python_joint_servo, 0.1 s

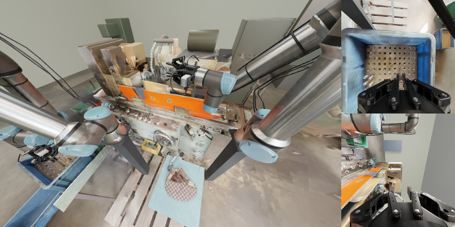R joints 142 -88 142 -234 -88 90, 199 56 687, 58 81 0, 0 0 100, 44. L joints 179 -56 131 -168 -83 17, -153 884 190, -11 4 -99, -95 30 12, 12. Camera -337 0 881, 70 8 -71, 7 -100 -4
right.servo_j([2.483, -1.537, 2.485, -4.090, -1.534, 1.573])
right.gripper.move(0.044)
left.servo_j([3.123, -0.971, 2.293, -2.931, -1.454, 0.289])
left.gripper.move(0.012)

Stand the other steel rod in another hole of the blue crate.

left.servo_j([3.160, -0.969, 2.265, -2.894, -1.498, 0.325])
left.gripper.move(0.000)
